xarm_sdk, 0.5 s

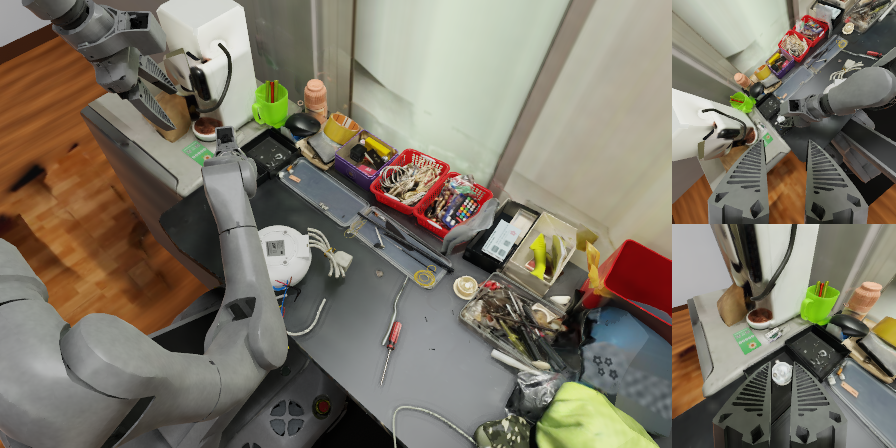R 487 244 69, 41 59 -70, 81 -58 -1, 35. L 370 236 340, 34 -2 -94, -64 -74 -22, 74. Camera 93 -467 955, 41 38 -83, 69 -72 1
right.set_servo_cartesian([486.9, 243.7, 68.7, -179.3, -45.9, 53.8])
right.set_gripper_position(250)
left.set_servo_cartesian([369.9, 235.6, 340.1, -167.0, -15.5, -44.4])
left.set_gripper_position(527)

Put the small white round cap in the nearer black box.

right.set_servo_cartesian([486.7, 256.0, 43.1, -179.6, -46.2, 54.0])
right.set_gripper_position(214)
left.set_servo_cartesian([369.7, 235.5, 340.0, -167.1, -15.5, -44.4])
left.set_gripper_position(536)
